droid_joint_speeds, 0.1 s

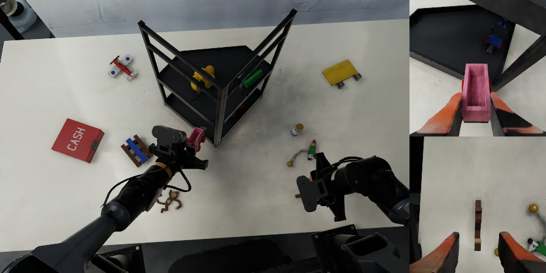R joints 8 71 -31 6 55 -88, 155 -235 101, 0 9 -100, 99 12 1, 43. L joints -38 86 -29 0 -10 -17, 307 84 108, 60 -48 -64, -42 -87 25, 27. Camera 73 59 874, 31 -2 -95, -8 -100 -1

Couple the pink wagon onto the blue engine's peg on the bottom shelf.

[0.01, -0.02, 0.00, -0.01, 0.00, 0.02, 0.57, 0.31, 0.53, -0.04, 0.82, -0.88, 0.08, 0.80]
